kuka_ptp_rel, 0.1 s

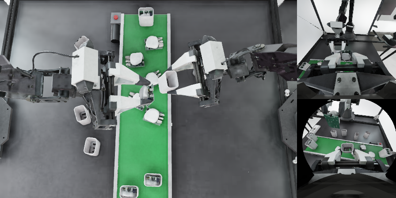R joints -26 -3 51 -61 -30 36, 81 -65 144, -9 88 -46, 98 15 9, 42. L joints 3 -8 38 1 -10 -2, 25 -7 241, 5 -94 -35, -100 -6 3, 34. Camera -155 -24 817, 28 2 -96, 0 -100 -2

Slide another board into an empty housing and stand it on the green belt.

R: PTP_REL {A1 3.37, A2 1.43, A3 -2.10, A4 5.65, A5 2.54, A6 -1.78}
R: GRIP(0.0)
L: PTP_REL {A1 -0.12, A2 0.79, A3 -0.06, A4 -0.35, A5 -0.50, A6 0.36}
L: GRIP(0.0)
